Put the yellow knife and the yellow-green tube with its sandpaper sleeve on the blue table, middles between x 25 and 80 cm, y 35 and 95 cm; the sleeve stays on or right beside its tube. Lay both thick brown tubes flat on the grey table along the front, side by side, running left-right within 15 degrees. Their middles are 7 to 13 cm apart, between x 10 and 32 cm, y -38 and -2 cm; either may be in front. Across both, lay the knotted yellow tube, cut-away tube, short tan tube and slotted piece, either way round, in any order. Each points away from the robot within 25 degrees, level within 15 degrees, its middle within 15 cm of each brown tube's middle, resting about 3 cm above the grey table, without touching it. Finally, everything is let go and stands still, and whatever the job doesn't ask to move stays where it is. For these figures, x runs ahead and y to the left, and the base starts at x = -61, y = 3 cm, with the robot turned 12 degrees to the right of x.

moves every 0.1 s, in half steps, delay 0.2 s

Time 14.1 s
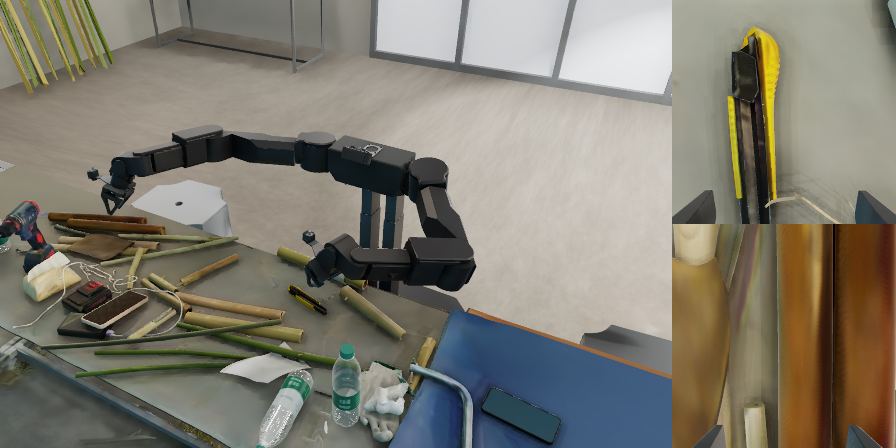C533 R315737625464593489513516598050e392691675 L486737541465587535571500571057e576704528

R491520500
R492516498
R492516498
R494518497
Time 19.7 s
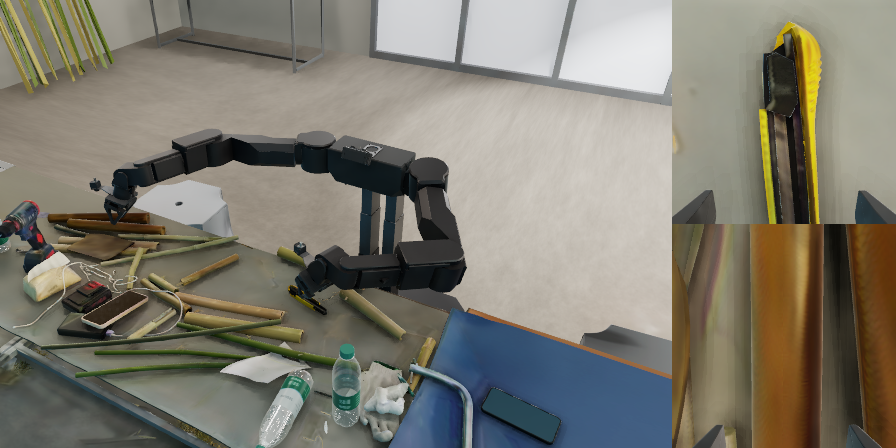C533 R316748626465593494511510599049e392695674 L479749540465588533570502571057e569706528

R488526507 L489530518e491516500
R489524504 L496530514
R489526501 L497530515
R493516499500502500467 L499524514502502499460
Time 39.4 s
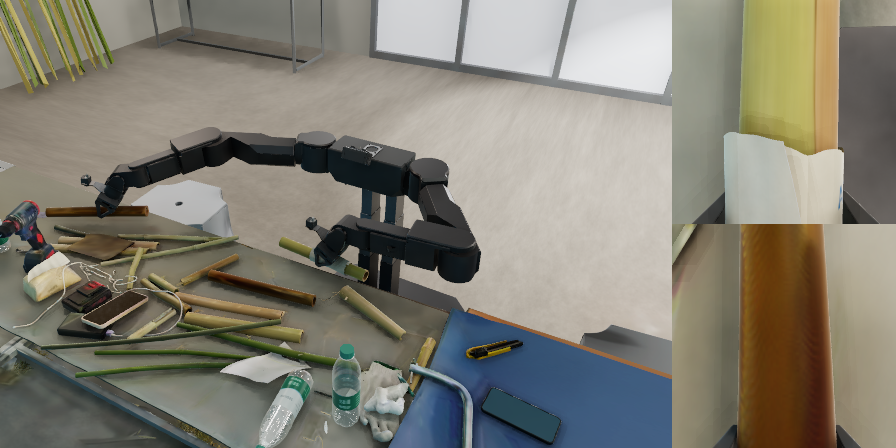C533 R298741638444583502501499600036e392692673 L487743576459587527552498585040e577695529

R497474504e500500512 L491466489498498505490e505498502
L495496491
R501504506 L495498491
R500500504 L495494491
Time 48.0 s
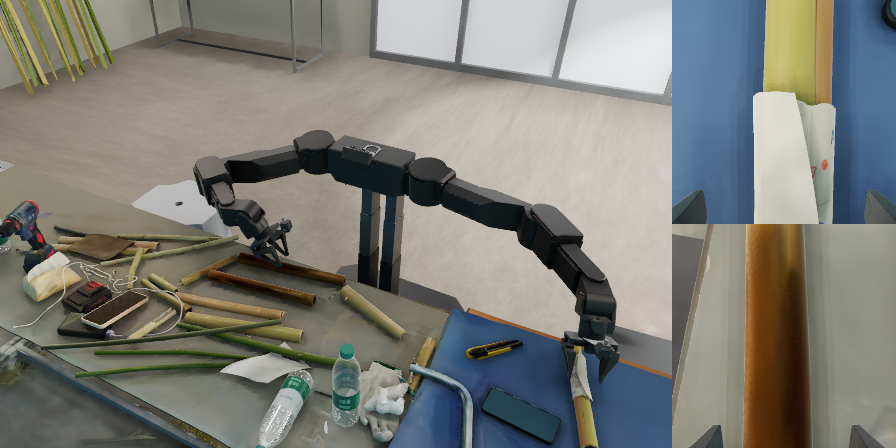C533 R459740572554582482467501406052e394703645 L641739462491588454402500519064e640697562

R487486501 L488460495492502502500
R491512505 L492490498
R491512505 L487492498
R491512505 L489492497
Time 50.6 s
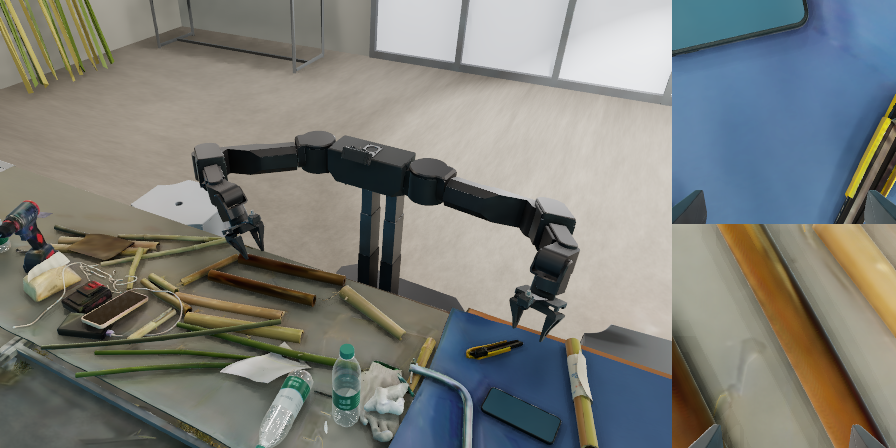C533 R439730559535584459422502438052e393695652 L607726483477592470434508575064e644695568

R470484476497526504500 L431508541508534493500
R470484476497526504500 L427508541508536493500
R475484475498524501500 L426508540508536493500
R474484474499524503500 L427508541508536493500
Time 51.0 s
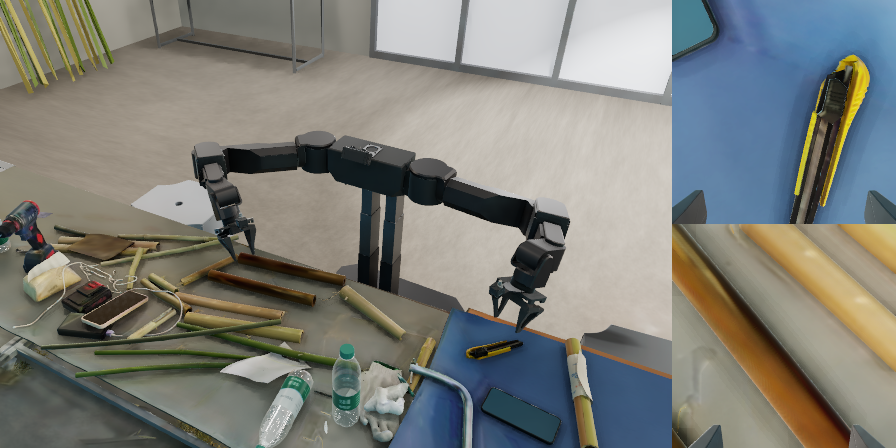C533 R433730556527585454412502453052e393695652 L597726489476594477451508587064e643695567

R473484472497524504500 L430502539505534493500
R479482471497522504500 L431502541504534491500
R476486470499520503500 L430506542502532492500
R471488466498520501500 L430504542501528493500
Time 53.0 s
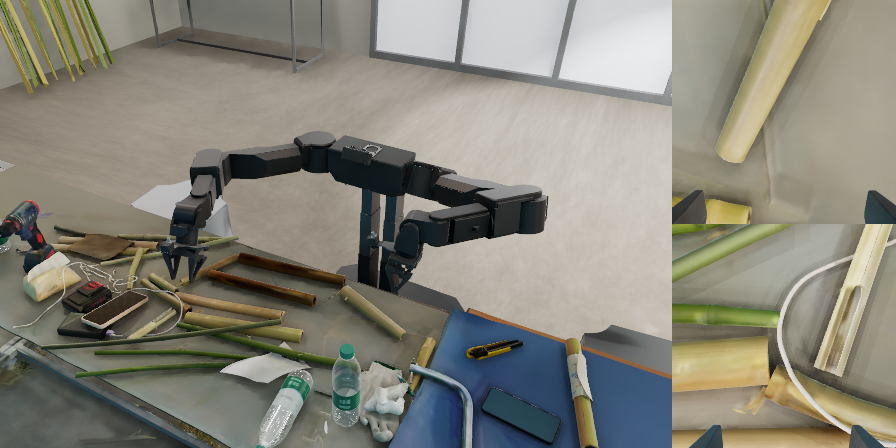C533 R394731530485587453405501532052e400692631 L536726525485598491541515590064e616672548

R470512467498522501500 L449528540498528488500
R469522469500522500500 L448528538497528490500
R475528473503518501500 L453536535500524491500
R479524475503516501500 L460538534502522492500
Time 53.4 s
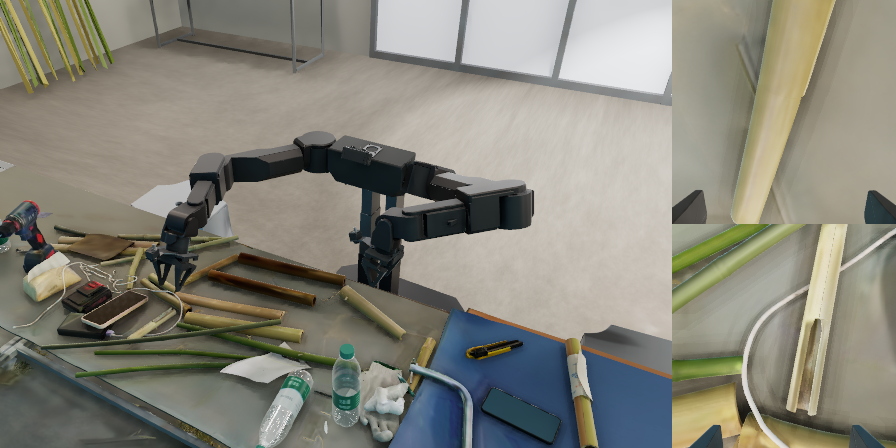C533 R387733524477587455412501547052e404692623 L524730531487599490557515581064e604668544

R484514479500514500500 L467530528502518495500
R491506484498508501500 L480518518501510497500
R497506486498506501500 L487518517500508496500e474494494
R499508487500506500500 L486520515500510496500e474496494
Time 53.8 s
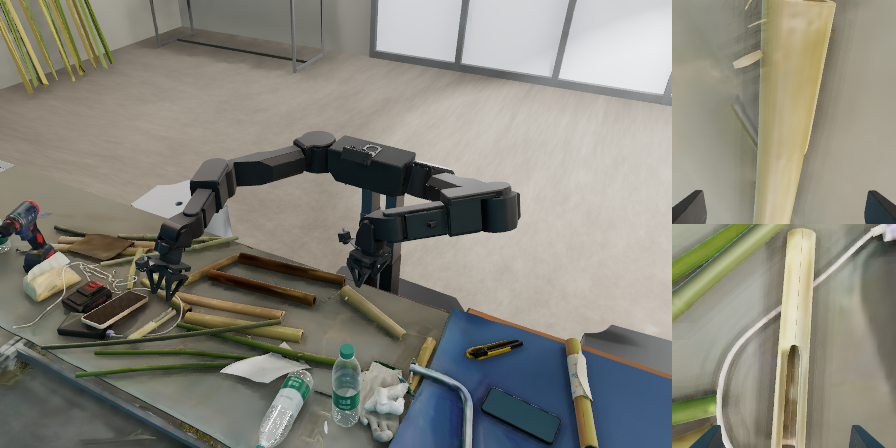C533 R382737522473587459417501556052e407693618 L518735536489599491566514574064e595667541

R502508483 L487522517501510493500
R503506485500504500500 L490520515502508495500
R499506487 L493522513503506496500
R500506488499504503500 L492522514503508496500
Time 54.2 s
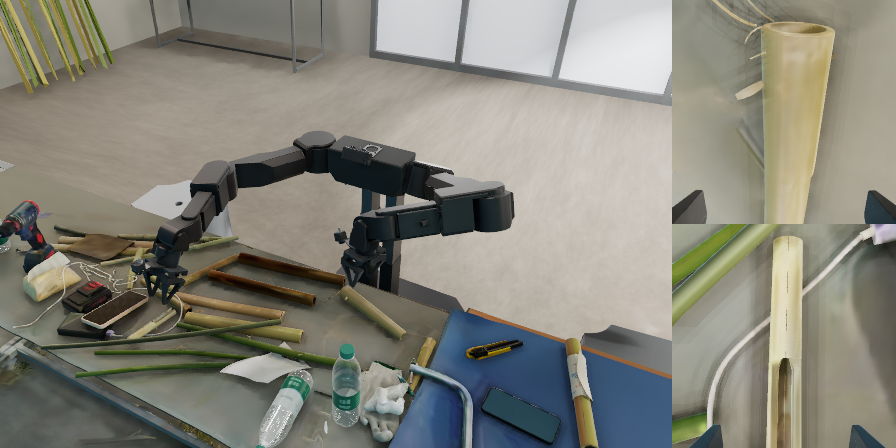C533 R381739520472587460419501559052e408694615 L515736538490599491570514570064e591666540

R502506487 L492520514502508495500
R506506485500502500500 L491516512503506496500
R508502489 L493512508
R508500491 L498510505
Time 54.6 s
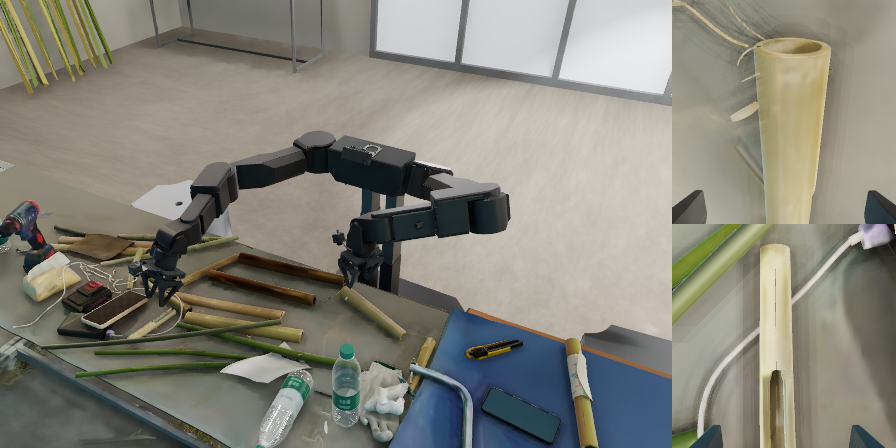C533 R379740520470587461421500561052e409695614 L513738539491599491572513568064e589667539

R509498492 L497508504
R509498492 L499508503
R509498492 L499506503
R511498491 L499506503
R509498492 L499506503
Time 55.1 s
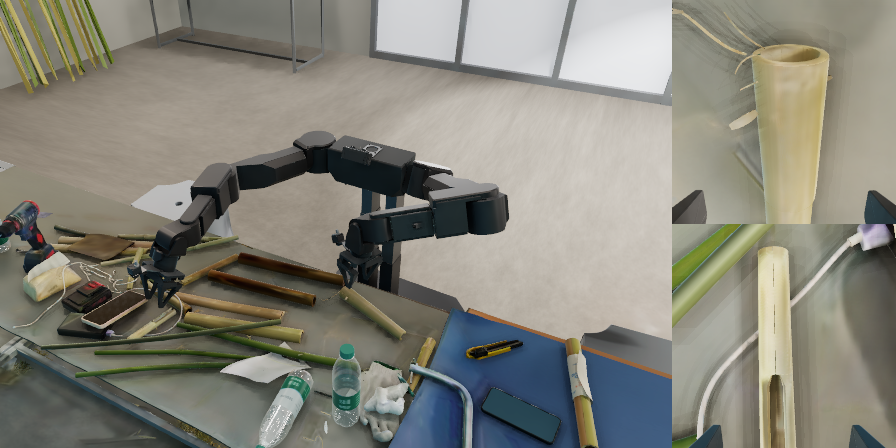C533 R379740519470587461421500562052e410695613 L513739539491599492572512568064e589667539

R508498493 L499504503
hold
hold
hold
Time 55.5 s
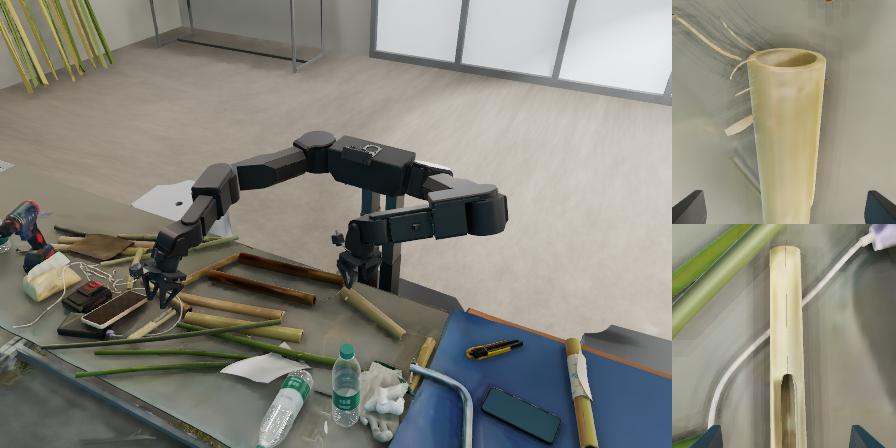C533 R380740518470587461421500561052e410695613 L513740539492599492573512568064e588668538

R497518499500498500491 L505518493
R497538499500498500491 L512536484
R495560498502498499490 L516552479
R493568495 L516554475500494500500
R489554488 L511550478500492500500
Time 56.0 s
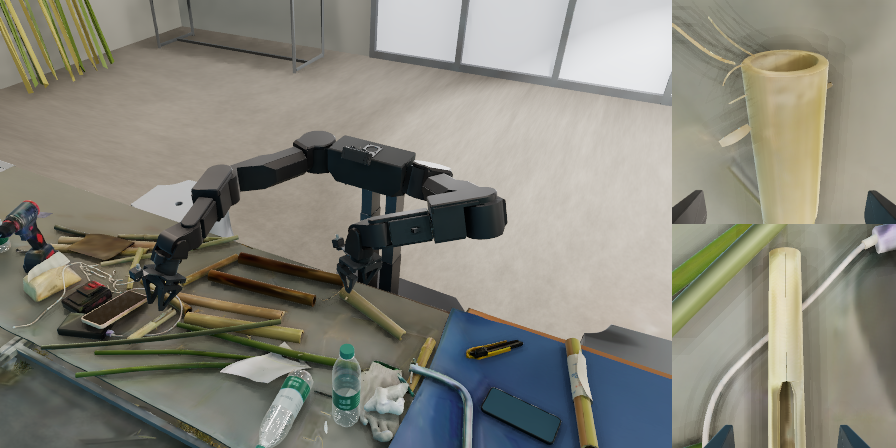C533 R380745518470587460420500560041e411697612 L514746538492599492575512565064e588671537

R488542484 L506546485501494502500
R490530487 L504536486
R490528494 L503528489
R490518499499502498469 L503514485500494500460
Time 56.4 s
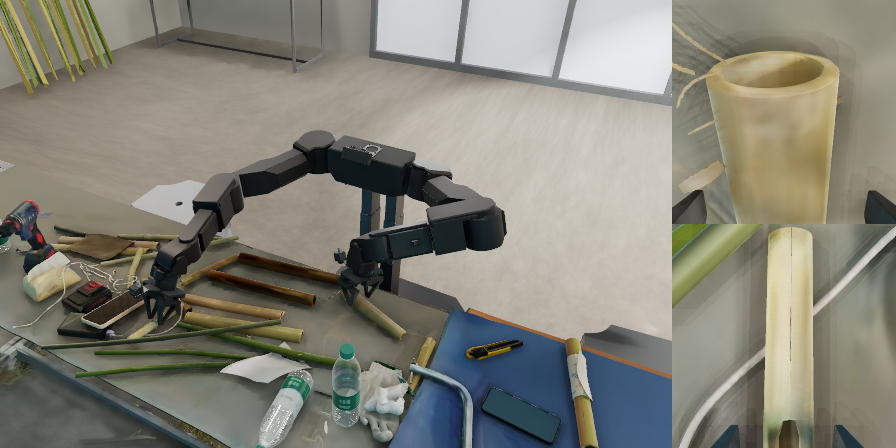C533 R378754515470587460419499559038e413702608 L514755537492599492574511566064e587677535

R496508500499502498469 L505504488500494500460
R500500500500500500482 L504498486498494501465
R500502500500500500486 L502500487500496500482
R500502500499500498486 L502500487500496500482
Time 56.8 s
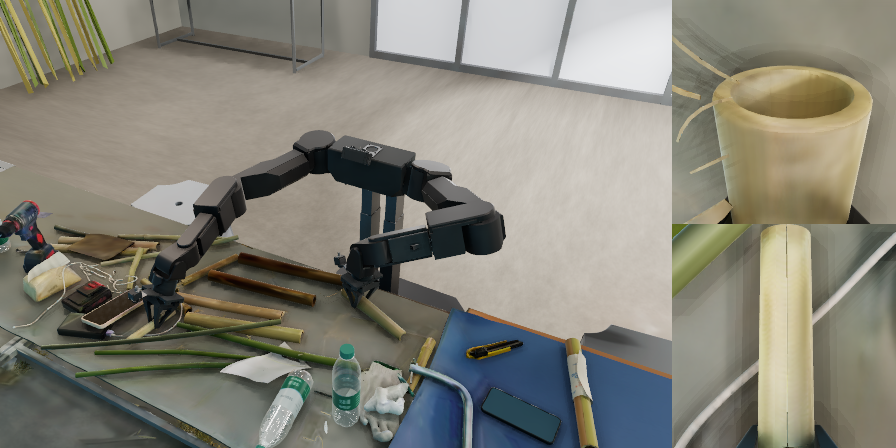C533 R377756515470587460420499559021e414703607 L514757537492599492574511566035e587678534

R500502500499500498486 L502498487498496501482e509508500
R500488500 L502486487e510502501
R500476500 L501474490
R500444500 L501446490
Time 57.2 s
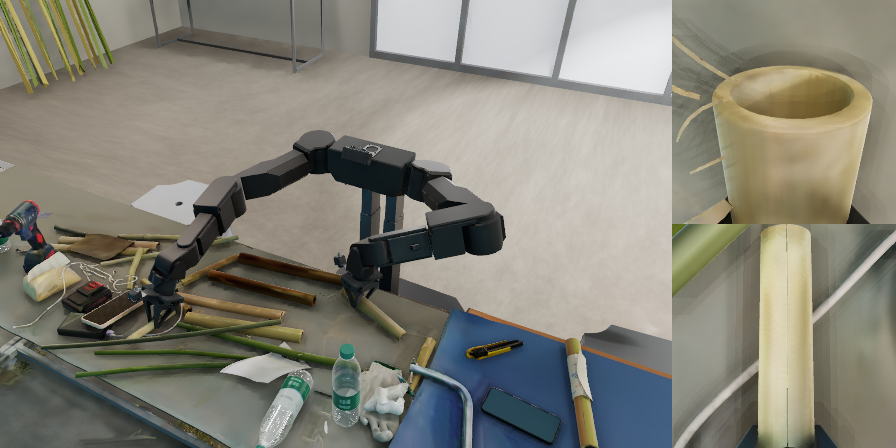C533 R377756515470587461420500560021e414702607 L515756537492599493574511566035e588677534

R499418498 L497420486
R501388493 L494398481495496503490
R499380494 L496396484497496502490
R498424497 L496434484495496503490
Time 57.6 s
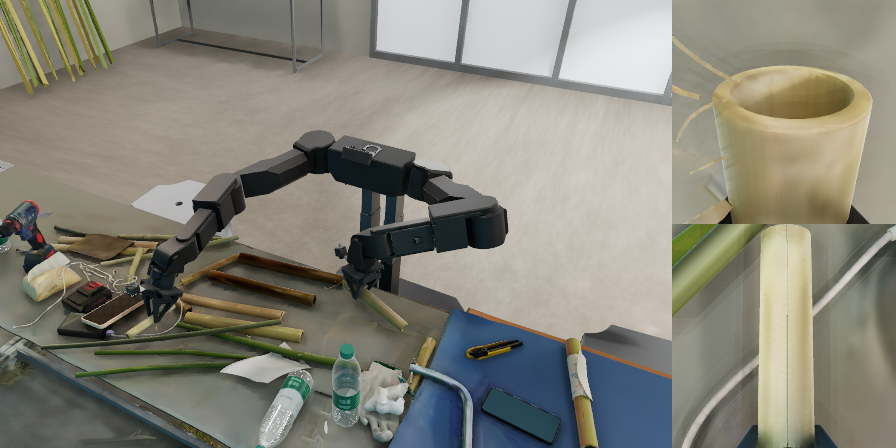C533 R377746515472588462420500560021e415698607 L515745538493600495574509567035e589673536

R497468499e497496504 L497474486
Re497510502 L501500493
R508508498 L501502493
R503502501 L501502493
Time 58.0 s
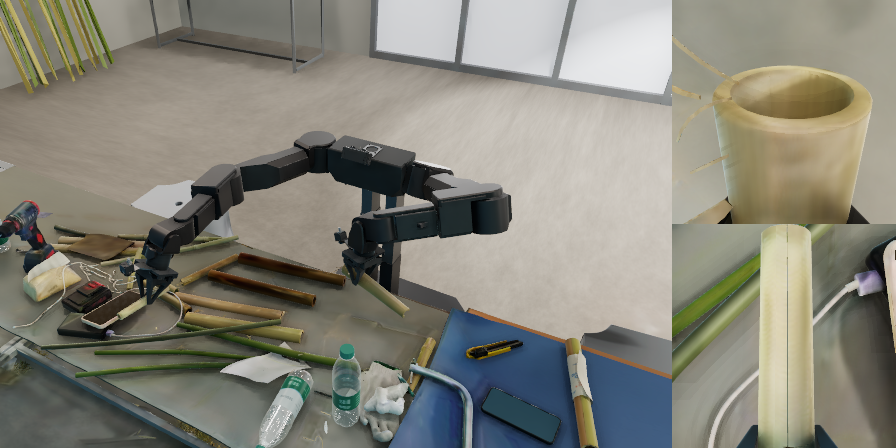C533 R377735514470587460420500560021e415693608 L515736537491599493573512567035e591667539

R502496499 L501502493
L501502493
R502496499 L500500496
hold
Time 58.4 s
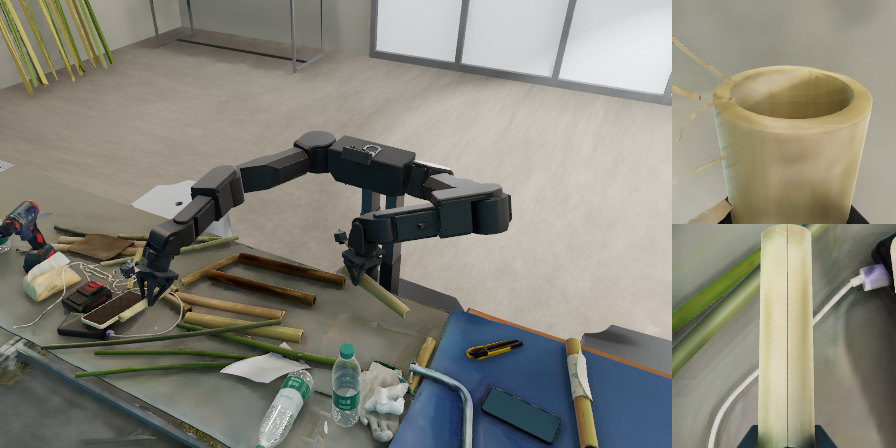C533 R377736515470587460420499560021e414694608 L515736536491599492572512568035e591667539

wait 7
R515484514 L492492507500508500490
R528466530500496500490 L483482514498516501490
R542458538499488503490 L471474518497522504490
R549452541497490504490 L465466520497526506490
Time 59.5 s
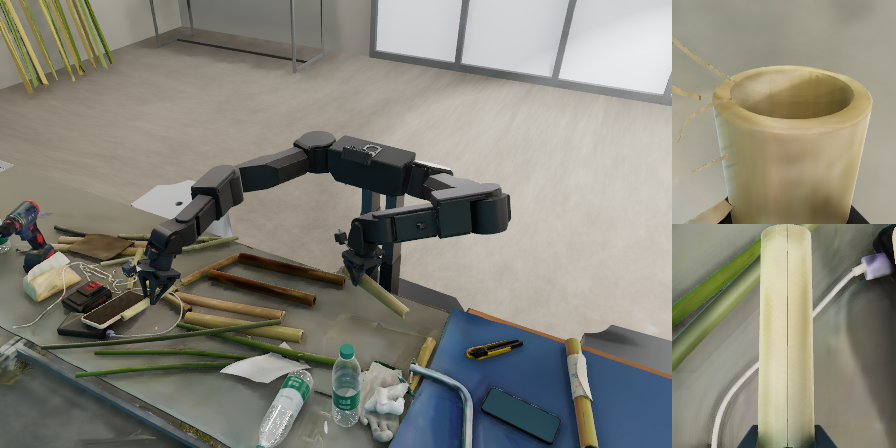C533 R380734519472588461420500559021e411693613 L514736538492599493577510562035e589666539

R543466524499490503490 L474470510497516506490
R548478524499488503490 L471474514497518506490
R548484540498492501490 L467472519497524506490
R555488552499490503490 L457472526497528506490
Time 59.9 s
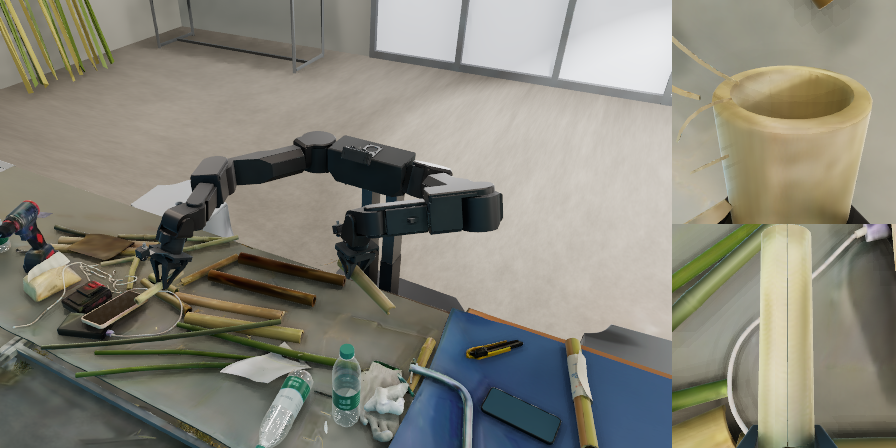C533 R387729524473588460418501557021e405692622 L510732540490599494584512552035e584665539

R555492552499490503490 L457478526497528506490
R559494547499488503490 L458484528499528507490
R561494548499488503490 L457490529501528506490
R558496550499490503490 L457496529500528504490
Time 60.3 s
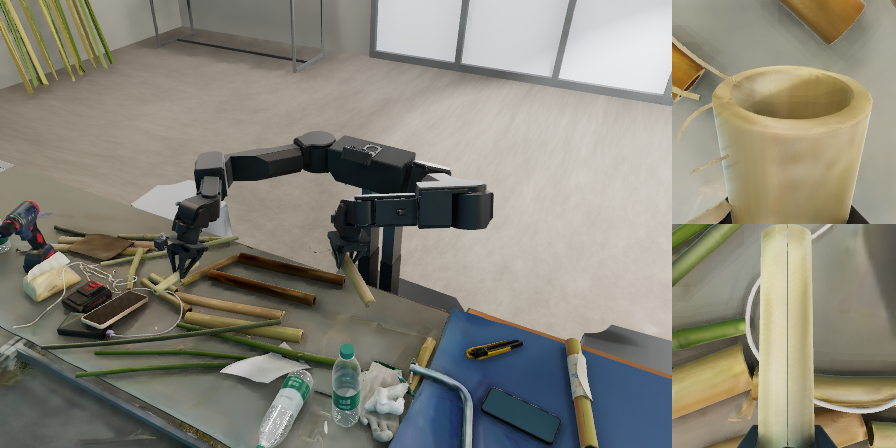C533 R397728534475588458415501553021e401691629 L502728545486599494593516534035e578664538

R558498550499490503490e489480534 L456494532498528505490
R558498550499490503490e493476532 L455496534501528506490
R555494552501490506490 L455498534502528508490
R555500552502490503490 L456500532502526508490
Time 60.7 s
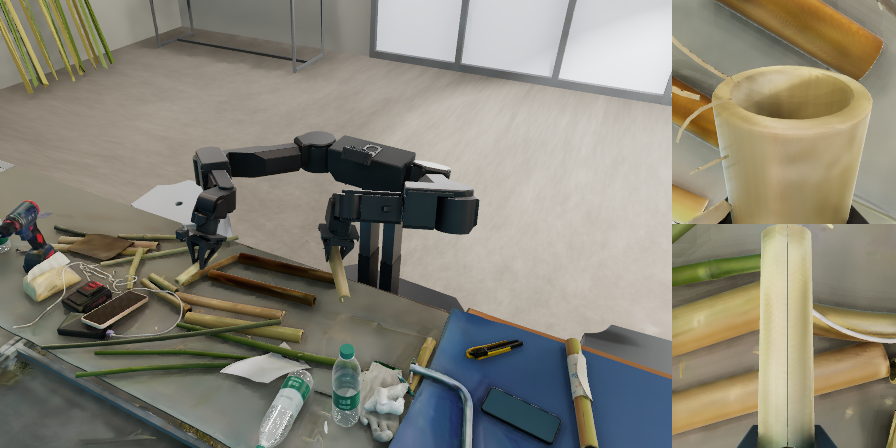C533 R408727544477587457413501549021e398690636 L495727551483598496597518514035e570667536

R556504554501490502490 L459500533503526505490
R554502555501492502490 L461506529503528505490
R556500554501492502490 L461512529503528505490
R556500551499490503490 L466524529506526506490
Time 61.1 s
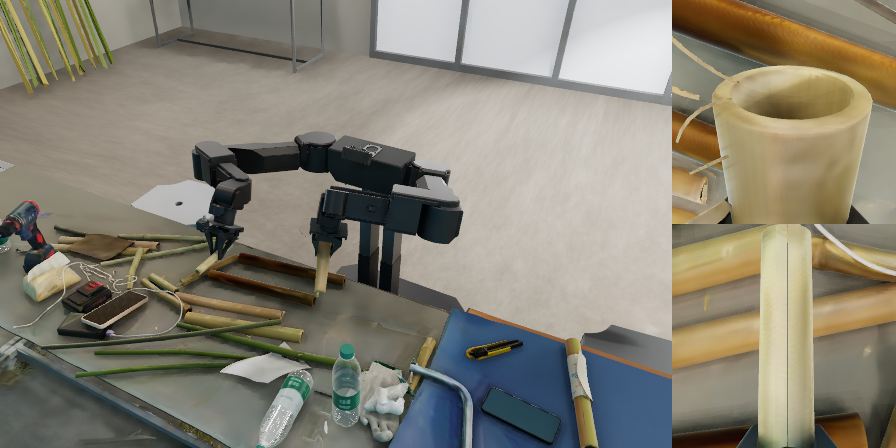C533 R418727554479587456411501545021e397688641 L487728557480598499598520494035e562674534

R555506552501490502490e500478516 L468528525504528507490
R549524550501490502490e500488512 L473534525506528506490e472550491
R542532545500490504490 L474536524506526506490e481516499
R538554538502492503490 L490526526503522505490
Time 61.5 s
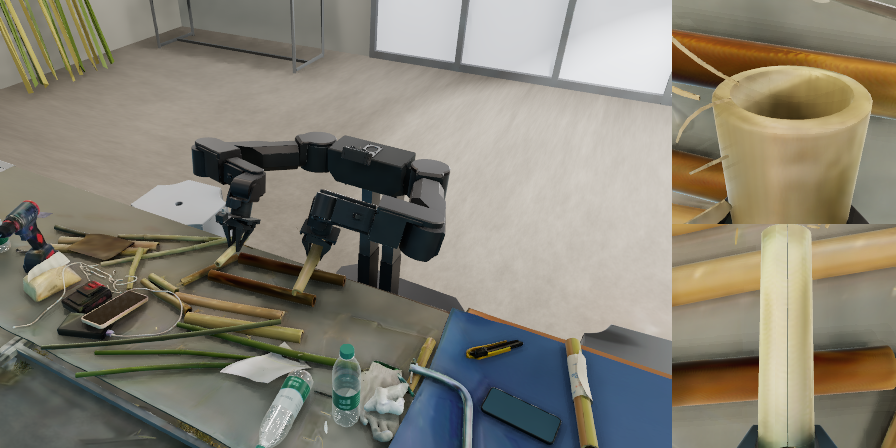C533 R429728565481587454408501540021e396688643 L480737560478597506594523476035e554684532

R531572535503492501490 L499528531498520505490
R523578524504494500490 L504538535503516501490
R510572517 L509544527502510499490e498516497
R502558508 L508530523501508502490e504496500
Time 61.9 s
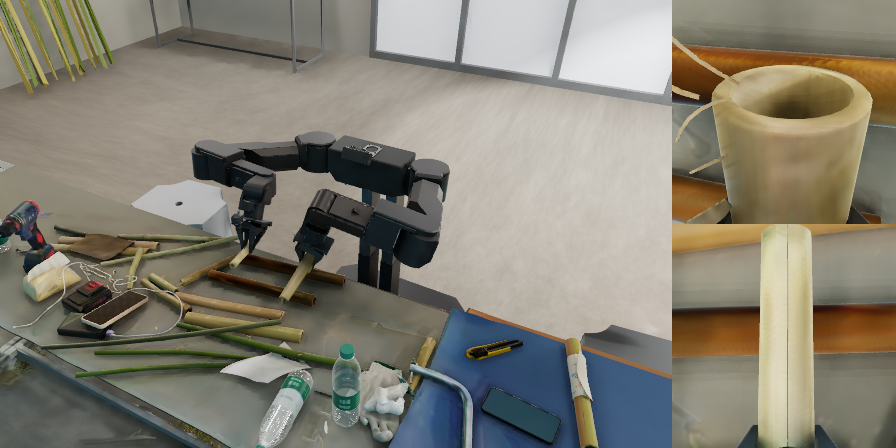C533 R435739569482586453407500536021e395693643 L477743561476597507592526470035e552688531

R501550506 L518528515498508497490
R497530504503500501519 L515508510496508500520
R497518504503500501519 L510502510498506501520
R497508502503500501516 L511500512498506501517
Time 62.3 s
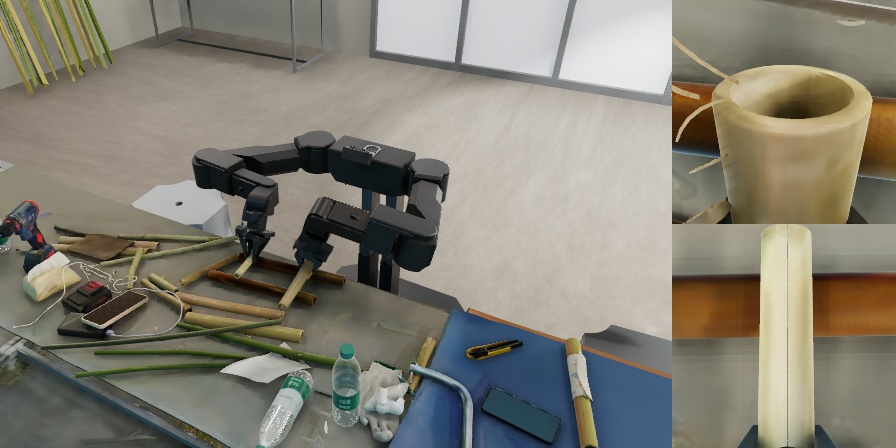C533 R435746570483587454407500536030e395697643 L477747562476597508592525469044e551690531

R497508502 L511498512498506501500e507490501
R495506503 L512500514500506500500
R495506503 L514498508497506499500
R496504500 L509498504
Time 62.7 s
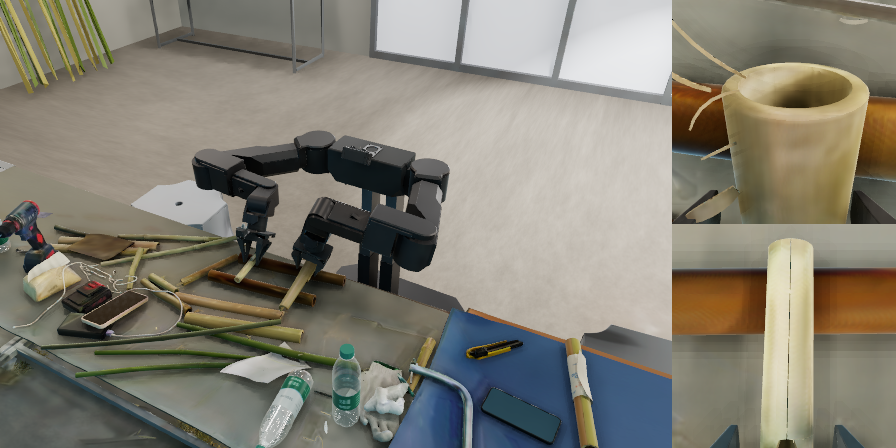C533 R435746570483587454406500535038e395698643 L478747563477597509592525468053e551689531

R499488507 L507482501
R503472514 L508466498
R504436516 L510434497
R509410516 L509412500e523404524
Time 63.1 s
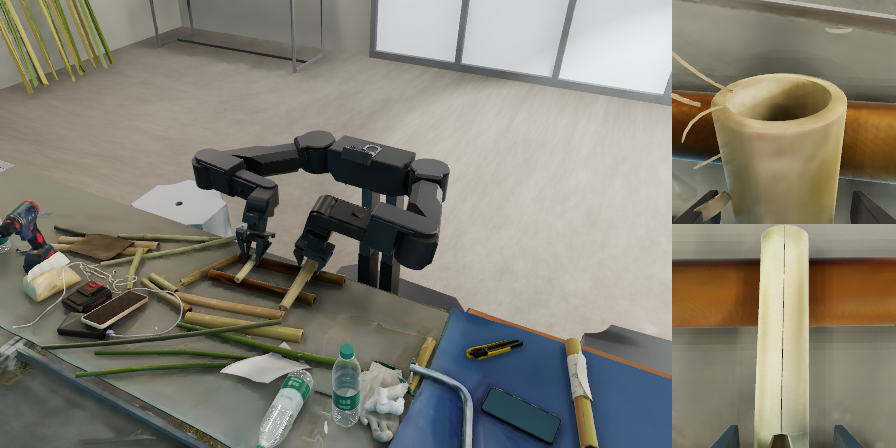C533 R435745572482588455407499536038e395695643 L479745563477597507591524467053e553684532

R509392511494498501500 L500390496e525390532
R508388509494500501500 L503388480493496504500
R505428504494500501500 L500438491
R503466496494498501500 L487474489505494504500
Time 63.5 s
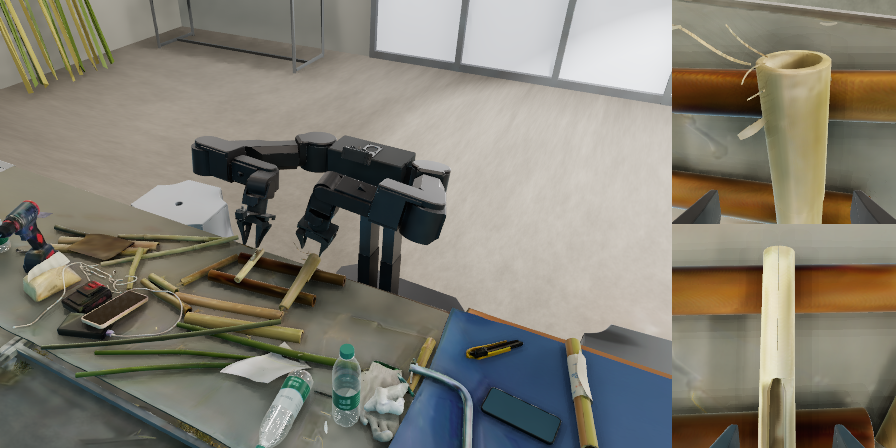C533 R436726575482588455407499536038e396685647 L482725564478597507590523463053e556671536

L490494490505494502500
R501504502 L486492492504494503500e499492503
L489496492504494503500e499492503
L490498487
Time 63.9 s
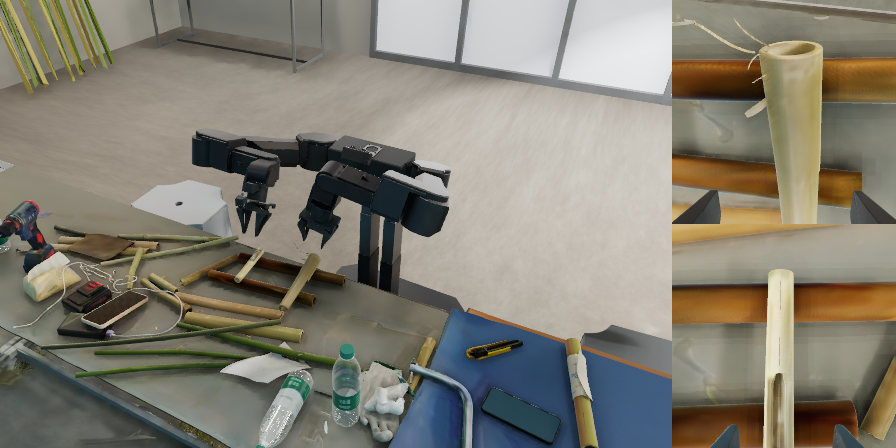C533 R436723575481587454407499536038e396681648 L482723564477597508590524463053e557668537

L493496492
L495496496
hold
hold
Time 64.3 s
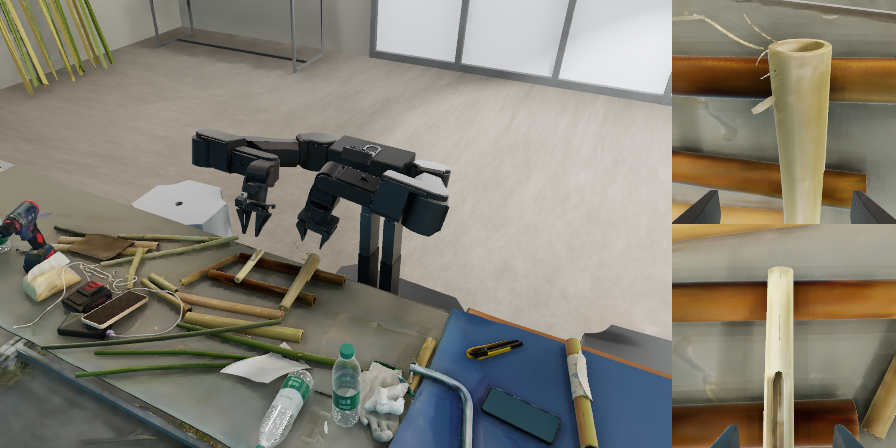C533 R436724575482587454407500536038e396681648 L481723563477597508591525466053e557667537

hold
hold
hold
R498502501503490501500 L512500489
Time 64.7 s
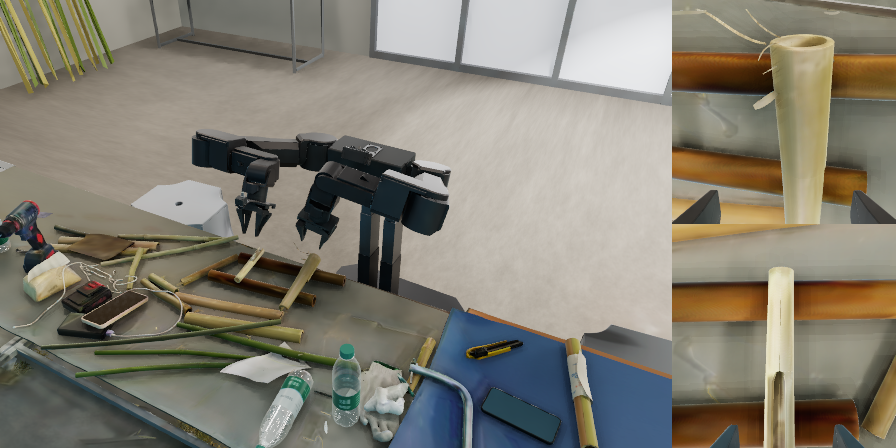C533 R436724575482587454407500536038e396682649 L481723563476597508591525466053e558667537

R497502502506478503500 L522502478499500498500
R488500502508472502500 L533502470497502499500
R482500501510470501500 L540510473498504497500e542498497
R478498498508472502500e498486545 L551512480495506496500e548490503
R478500498508470502500e501482538 L554514478490508494500
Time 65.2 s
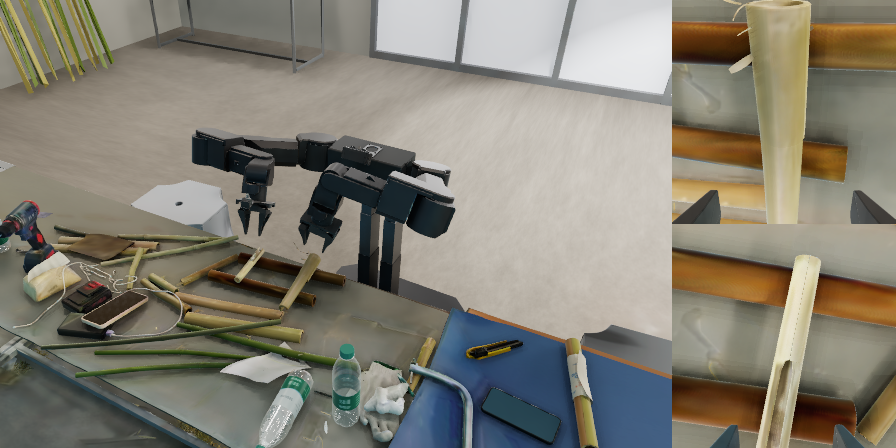C533 R437725576493590457400496508038e395682656 L486722554477597506592524469053e564667536

R473494497508470507505 L554510481493508495500
R472494495509472504505 L554514481494508494500e549458523
R476500498511470503500 L553514477492508493500e547448531
R477500497511470503500 L558510469488506491500
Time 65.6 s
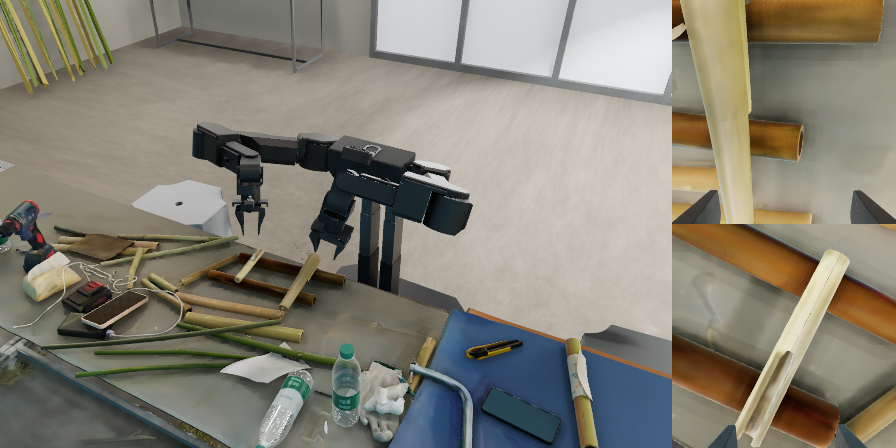C533 R436725577500592462402494483042e394681661 L493723548477597505591523467053e572664538

R476500498511470503500e504482507 L556516477493506492500
R476500495511470503500e507476501 L555518480495506491500
R472494495509472504500 L553514479495508491500e536474523
R475496493509470504500 L551512480494508494500e534474524
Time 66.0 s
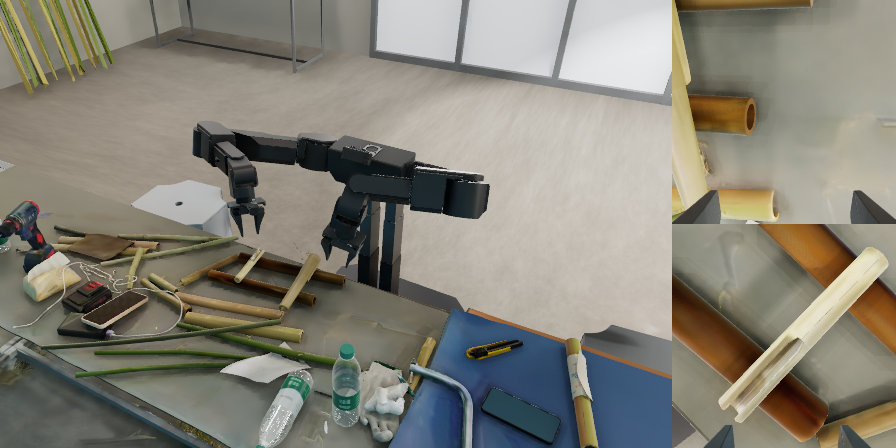C533 R435726578508595471410494456042e394681663 L502723540481598499592518466053e580657542

R478502494509468504505 L553512477493504492500
R483502494511468503505e512472477 L553516479496504493500
R486504492512468505500e515464469 L549516481496506493500
R481498490511468508500 L550514483497506495500
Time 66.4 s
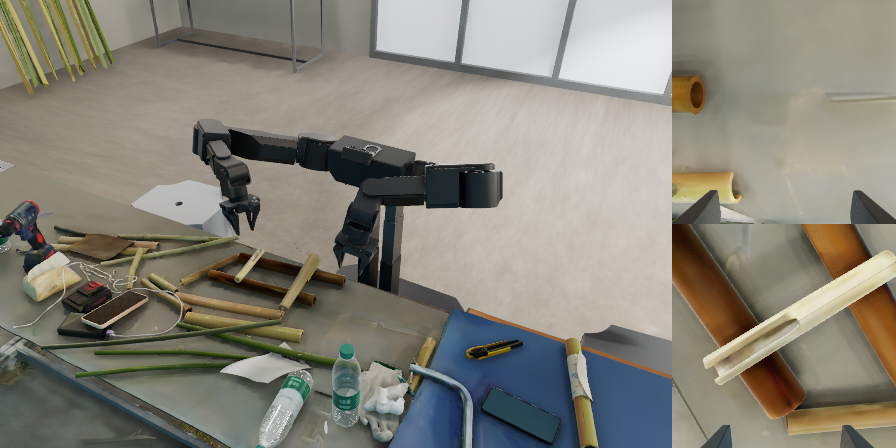C533 R432726579514597480425497434047e395678661 L510724532482598496592515464053e587654546

R481494490508468507500 L549514481497506495500
R475502493507468508500 L549516481499506494500
R475504496505468509500e515468473 L547514482499506494500
R473508497503468510500e518464476 L546512479497504495500e539526496
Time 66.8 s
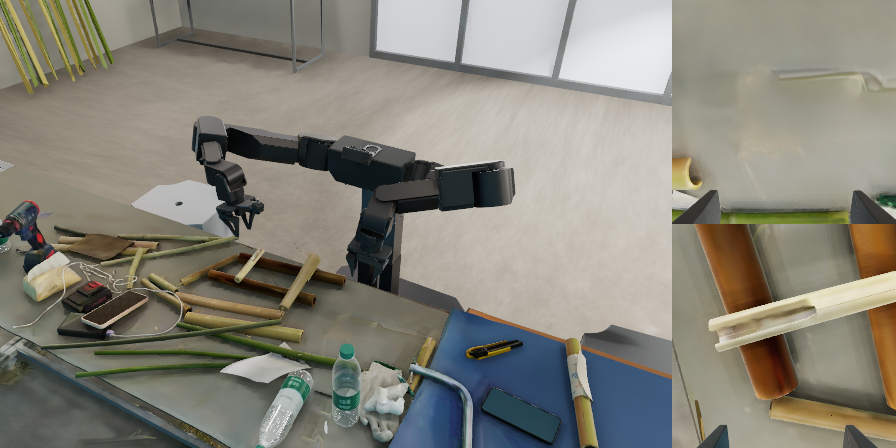C533 R429726580514599490449498414047e397674656 L520725524485599493592512462053e595655548

R467502498500468516500 L545510474e543532494
R468496495497466515500 L538514481502504499500
R473504497499466514500e512484480 L539516476
R477508492498466513500e511482475 L543516471500500496500e533530497
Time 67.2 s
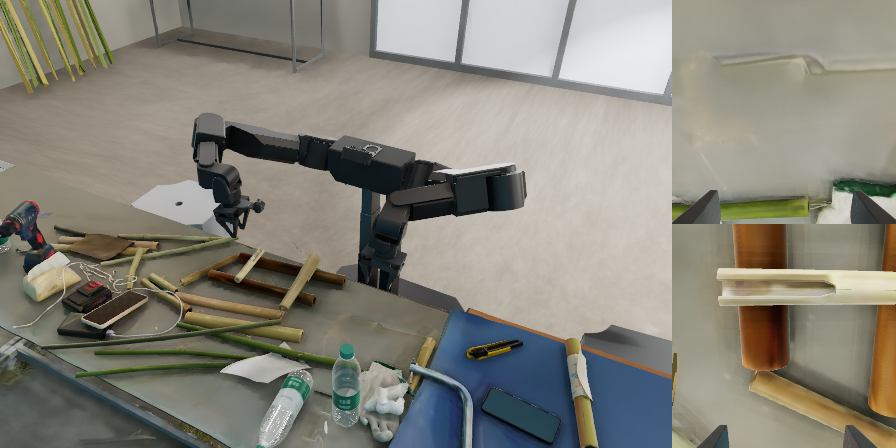C533 R425727582509599493472496404047e399671653 L527725518486599491591509460053e601658548

R477510497501466513500 L545510458e536536495
R476506495499466514500 L538516465501498502500
R484512493498464513500 L538520465497500499500
R492522493499464510500 L540522466
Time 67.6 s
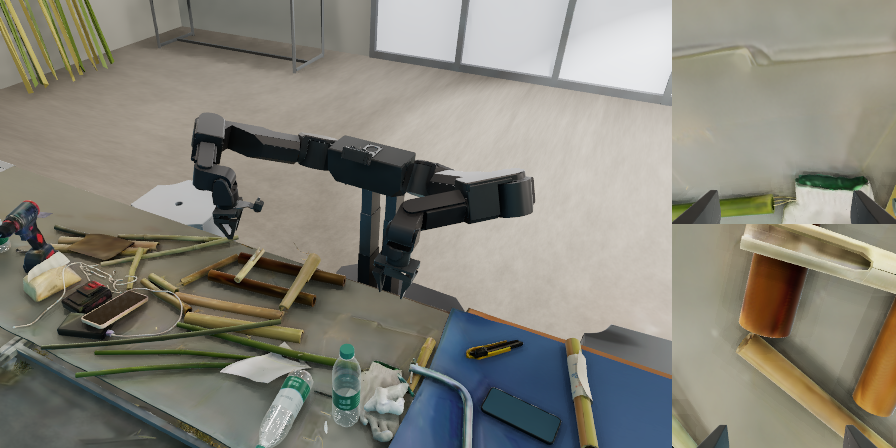C533 R420729583500600494502494400047e399672650 L536726511488599489591507459053e608663549

R493520492499464510500e519462489 L544526464498498497500e528536496
R492518493499464510500e529432498 L543528462e527542494
R495498498499454514500e525438504 L533536470503498501500
R499502503498446517500e509478504 L536530466497498499500
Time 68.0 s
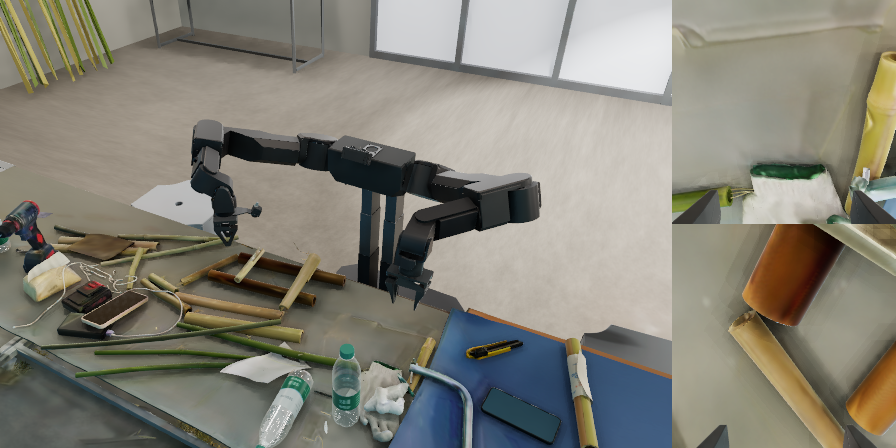C533 R416735582497600493523493403047e399672649 L544731504490599487591504459053e612667549

R510512510503462510500 L522520478
R521518513505468504500 L523526484
R501516506500472509500 L521530484501502497500e510530494
R499516514503476510500 L528532480e515534494
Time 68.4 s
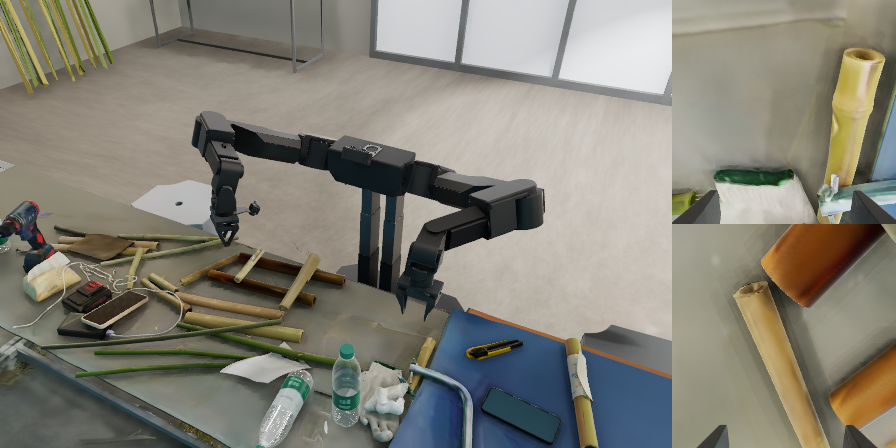C533 R416736581492599490544494411047e401667650 L548733500489598486591504458053e615671548

R499506510502484508500e520462503 L516522491
R496506509503488505500e517466502 L508510491498498501500
R491502505500488509500 L506510490
R498504501501486506500 L510516490
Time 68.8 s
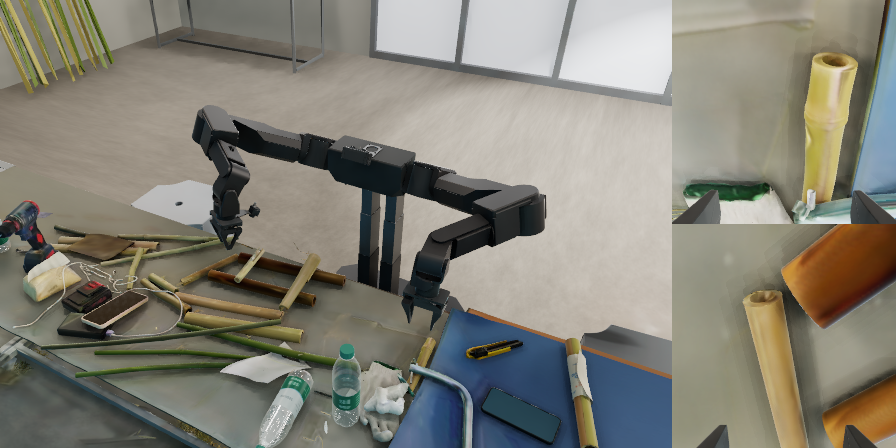C533 R415739583491599490554496416047e403664651 L552737497491598485591502459053e617674548

R499506503501486506500 L510516490499500498500
R497502502501488506500 L511516491
R499502503501486506500 L512518493
R497502504501488506500e495508503 L514520492
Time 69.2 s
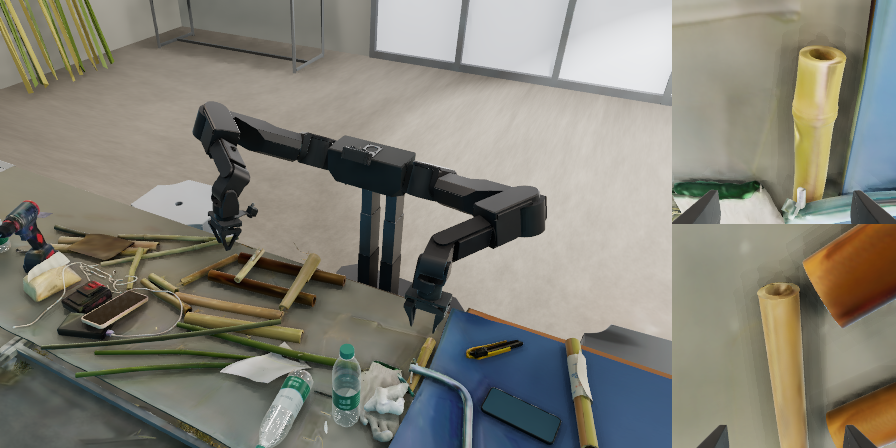C533 R414740583490599489561497421047e404662651 L553738495491598484591502458053e617675548

R500500504500494504500e494510501 L510516494e504518495
R507502501 L506512499e503516496
R504504503 L499508503
hold
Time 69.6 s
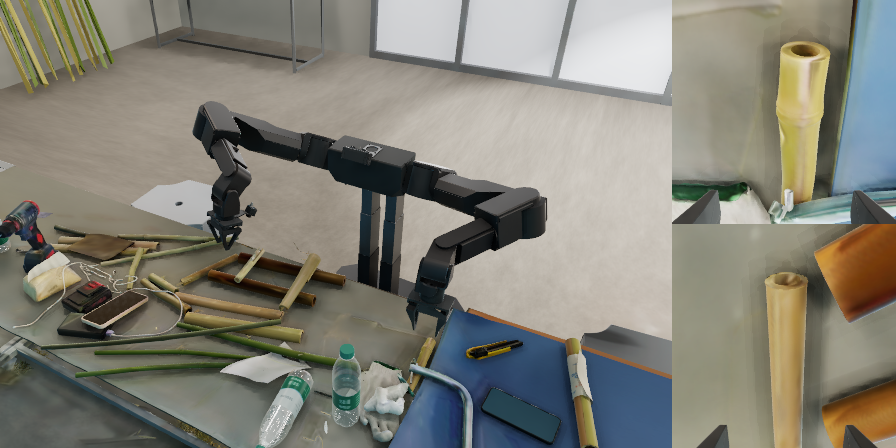C533 R414740583487598488565499424047e403662652 L555740494492598484591501459053e618676548

L498504501
L498504501
L499504503
hold
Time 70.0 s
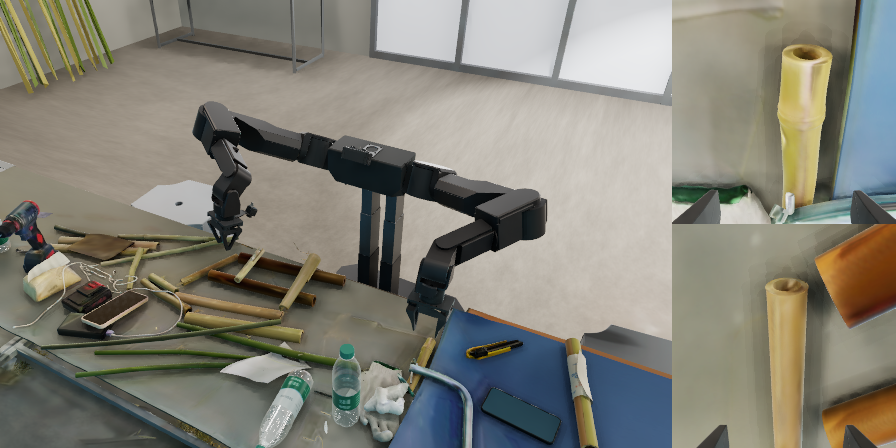C533 R414740583487598488565499424047e403662652 L554740494491598484591501459053e618677548

hold
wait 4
R488516491 L498522505500502500492
R477532483 L497544511500502500492
R467552482503502501496 L499554514502500499492
